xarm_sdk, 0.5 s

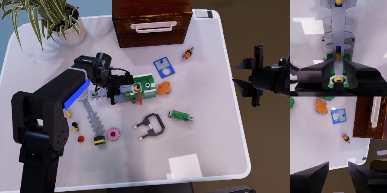R 381 -354 291, 57 15 -81, 81 2 58, 39. L 478 59 64, 2 -26 -97, 100 0 2, 22. Camera 206 -40 759, 30 -3 -95, -16 -99 -2
right.set_servo_cartesian([381.5, -353.8, 291.5, 144.1, -6.1, 95.8])
right.set_gripper_position(364)
left.set_servo_cartesian([478.3, 59.3, 64.2, 178.6, 14.9, 89.8])
left.set_gripper_position(205)

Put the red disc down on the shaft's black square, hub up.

right.set_servo_cartesian([392.0, -389.5, 283.9, 143.9, -5.6, 92.2])
right.set_gripper_position(355)
left.set_servo_cartesian([475.8, 66.9, 81.5, 178.1, 14.3, 89.3])
left.set_gripper_position(362)
